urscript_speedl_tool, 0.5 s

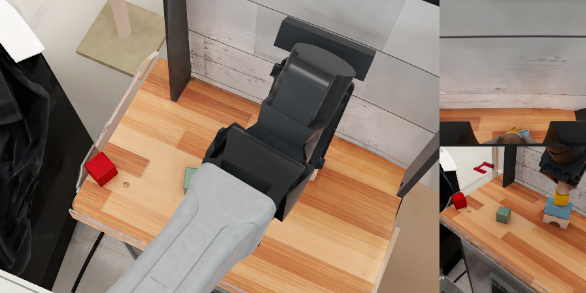R 94 669 295, 31 68 66, 91 1 -42, 26. Camera 780, 0 93 38, 100 0 0

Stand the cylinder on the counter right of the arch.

speedl(in_tool([0.000, 0.108, -0.024, 0.00, 0.00, -0.01]), a=5)
rq_move(255)
